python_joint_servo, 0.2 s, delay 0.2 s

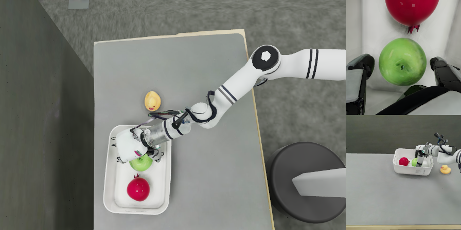R joints -110 55 0 48 13 -20 79, 596 101 50, 0 14 -99, 100 -1 0, 89, tips 27 12 155, 25 128 165, 3 66 88, -17 69 81, -37 69 77. Camera 495 216 961, -2 -27 -96, -100 9 0
arm.servo_j([-1.920, 0.958, 0.007, 0.836, 0.230, -0.346, 1.374])
arm.gripper.move(0.089)
arm.move_thumb(0.027, 0.012, 0.155)
arm.move_index(0.025, 0.128, 0.165)
arm.move_middle(0.003, 0.066, 0.088)
arm.move_ring(-0.017, 0.069, 0.081)
arm.move_little(-0.037, 0.069, 0.077)

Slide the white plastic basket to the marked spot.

arm.servo_j([-1.835, 0.914, -0.051, 0.937, 0.335, -0.409, 1.321])
arm.gripper.move(0.095)
arm.move_thumb(0.027, 0.011, 0.155)
